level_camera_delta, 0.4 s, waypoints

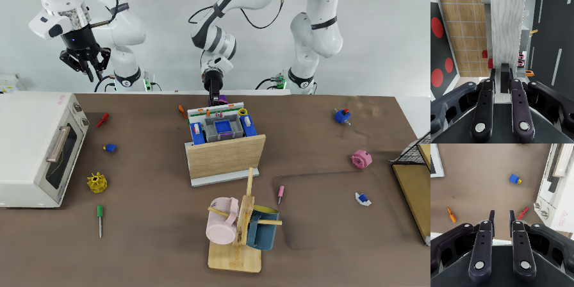R -341 538 621, 0 100 0, -99 0 -14, 22. L 18 716 674, 8 -2 -100, 1 -100 2, 20. Camera 884, 2 81 58, 100 -2 0

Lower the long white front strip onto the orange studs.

R500500500500500500501 L510494502502485498499
